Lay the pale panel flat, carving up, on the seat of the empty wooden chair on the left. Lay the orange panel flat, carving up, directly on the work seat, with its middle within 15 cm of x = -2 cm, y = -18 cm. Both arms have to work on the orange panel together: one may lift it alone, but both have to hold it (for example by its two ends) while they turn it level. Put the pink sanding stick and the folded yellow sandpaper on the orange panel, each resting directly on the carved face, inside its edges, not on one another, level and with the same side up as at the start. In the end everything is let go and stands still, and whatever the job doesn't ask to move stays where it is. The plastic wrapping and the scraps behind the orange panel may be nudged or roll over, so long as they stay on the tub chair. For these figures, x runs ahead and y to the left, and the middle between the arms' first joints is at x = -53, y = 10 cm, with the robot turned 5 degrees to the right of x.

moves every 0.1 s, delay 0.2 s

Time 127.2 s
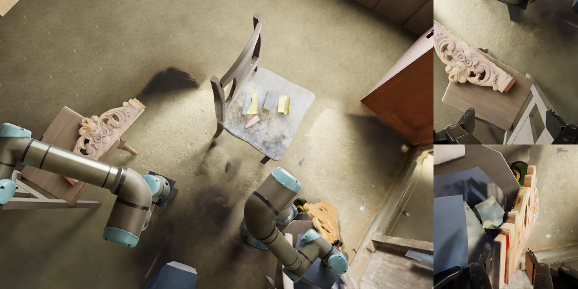C577 R644864201530595506559477577047 L313752281493599512494512401088

R501502500
R502502499
R502502499499500501500
R502502499
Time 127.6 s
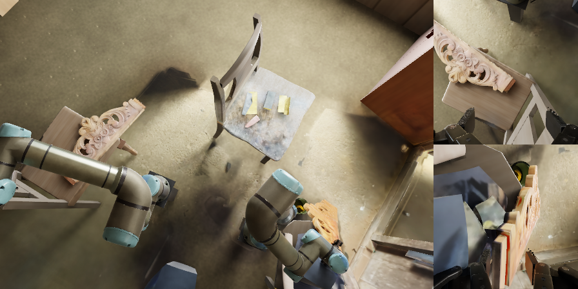C577 R644864201529596505559478578047 L313752281493599512494512401088

R502501500
hold
hold
hold
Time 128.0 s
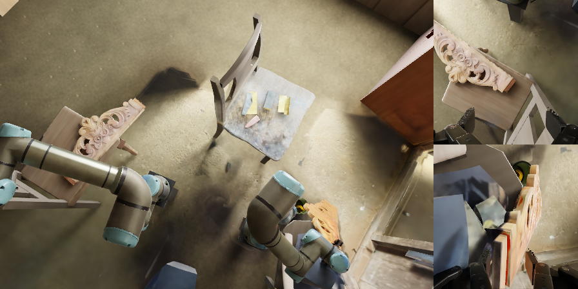C577 R645865201528596504559479578047 L313752281493599512494512401088

hold
R503505499495500503512
R506510499490500507512
R508515499487500509511
R507515499488500509500
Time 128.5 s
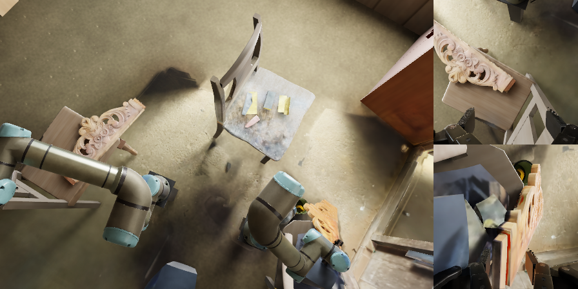C577 R646867201524597499560486579058 L313752281493599512494512401088

R505512500491500506500
R503512500494500504500
R501513500497500502500
R501516500
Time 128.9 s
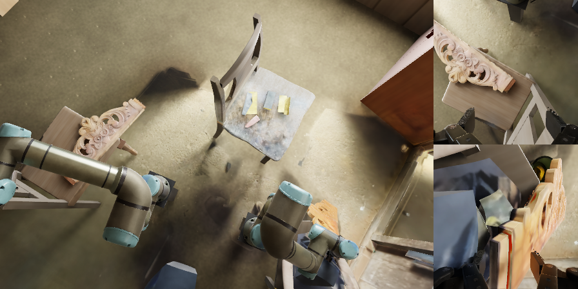C577 R648871201516598487561501579059 L313752281493599512494512401088

R500516501
R499515501
R499514501
R501508503
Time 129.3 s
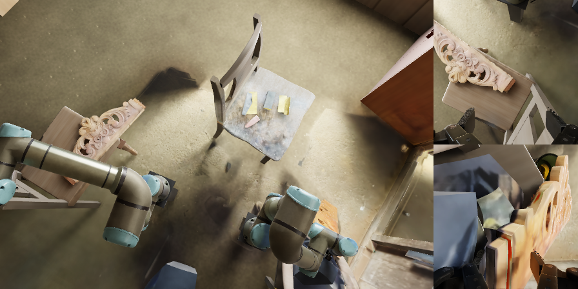C577 R648877200514598486561503579059 L313752281493599512494512401088

R502503505501500499500
R505496508
R507494511502500498500
R506494509
